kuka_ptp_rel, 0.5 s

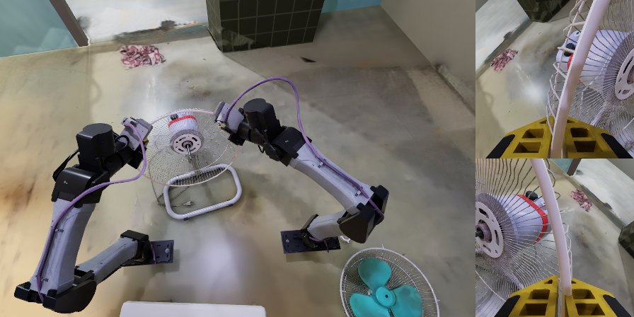R joints 43 77 81 -29 -1 -27, 309 -24 478, 66 62 -42, 75 -52 40, 2. L joints -19 55 77 -53 -2 27, 265 227 486, 83 -24 -51, -48 -78 -40, 4. Camera -165 -34 1088, 49 -3 -87, -7 -100 -1

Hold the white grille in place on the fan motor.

R: PTP_REL {A1 -0.28, A2 -0.13, A3 -0.21, A4 0.58, A5 -0.43, A6 0.02}
R: GRIP(34.3)
L: PTP_REL {A1 0.00, A2 -0.02, A3 0.01, A4 -0.07, A5 -0.05, A6 0.52}
L: GRIP(0.0)
